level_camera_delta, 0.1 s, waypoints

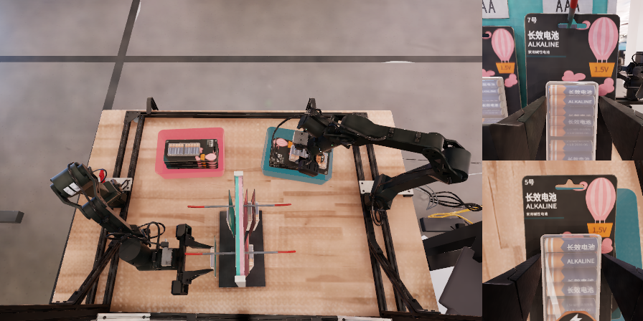R 183 876 435, -39 91 17, 21 -9 97, 56. L -97 807 93, 99 -14 1, 1 1 -100, 50. Camera 1026, -1 91 42, 100 1 0

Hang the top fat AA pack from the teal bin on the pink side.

R500497485503500505459 L520501501500500494459
